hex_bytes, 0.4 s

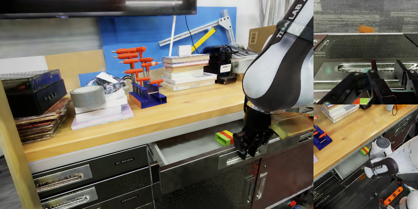R 258 331 392, -6 99 12, -95 -2 -31, 34. Camera 576, -3 34 94, 100 8 0

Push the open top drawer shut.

7008008147B478D81399C
